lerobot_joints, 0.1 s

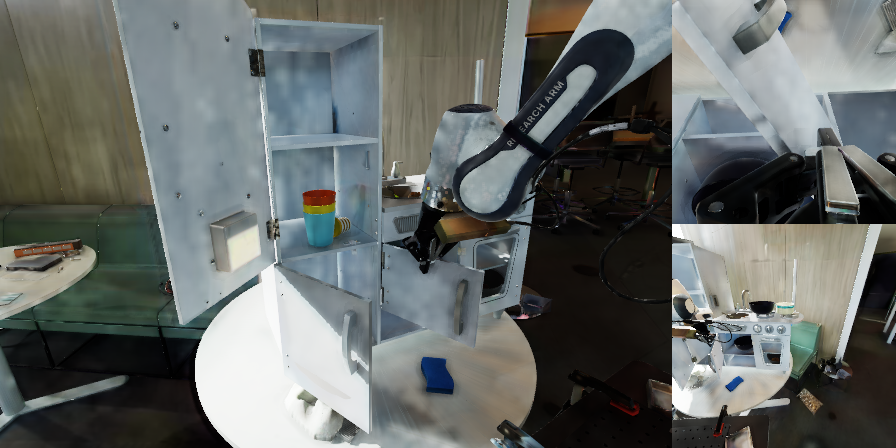R joints 10 -9 -1 -153 -15 162 30, 477 74 -113, 30 -4 -95, 16 99 0, 0. Camera -43 549 218, 85 -43 -31, -46 -89 -3
{"j1.pos": 10.0, "j2.pos": -8.9, "j3.pos": -1.0, "j4.pos": -153.4, "j5.pos": -14.8, "j6.pos": 161.7, "j7.pos": 30.4, "grip.pos": 0}

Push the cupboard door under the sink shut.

{"j1.pos": 6.4, "j2.pos": -8.9, "j3.pos": -4.6, "j4.pos": -155.6, "j5.pos": -18.6, "j6.pos": 168.7, "j7.pos": 25.6, "grip.pos": 0}
